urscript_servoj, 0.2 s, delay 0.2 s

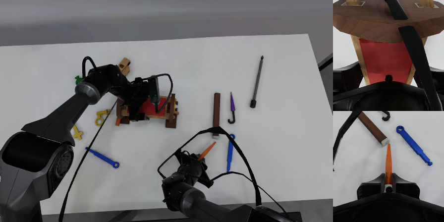R joints 57 128 -60 -43 49 -37, 245 -91 39, 42 -41 -81, -72 -69 -2, 12. L joints -19 138 -101 -26 56 92, 427 80 69, -4 -37 -93, 99 -10 0, 80. Camera 177 18 774, 31 -1 -95, -3 -100 0
servoj([0.9870, 2.2421, -1.0512, -0.7544, 0.8538, -0.6494]) # right
rq_move(223) # right
servoj([-0.3314, 2.4156, -1.7628, -0.4495, 0.9709, 1.6076]) # left
rq_move(50) # left

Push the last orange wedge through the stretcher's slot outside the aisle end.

servoj([0.9656, 2.2253, -1.0039, -1.2678, 0.6179, -0.7692]) # right
rq_move(255) # right
rq_move(78) # left
